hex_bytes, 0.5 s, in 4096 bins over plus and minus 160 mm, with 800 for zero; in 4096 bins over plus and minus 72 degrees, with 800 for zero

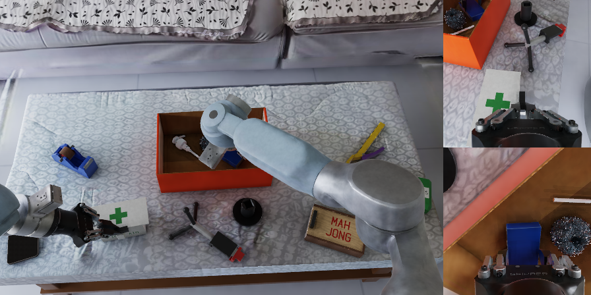R 46 946 576, 14 92 37, -81 -11 58, 50. L -241 890 321, 56 81 17, 29 0 -96, 10. Camera 967, 0 85 52, 100 0 0

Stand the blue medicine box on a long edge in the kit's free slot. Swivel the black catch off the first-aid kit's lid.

800800800800800800E9D80B7F47D97A07FC887C4E
